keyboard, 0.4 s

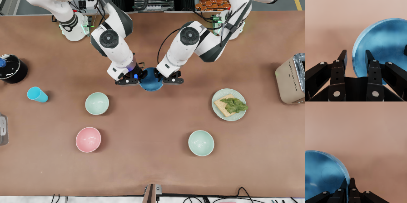R -84 867 406, 21 98 0, -98 21 -1, 6. L 39 863 407, -23 97 -1, -97 -23 -1, 36. Camera 1052, -2 95 32, 100 2 0

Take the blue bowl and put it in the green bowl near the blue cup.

R> x6 L> f1 x1
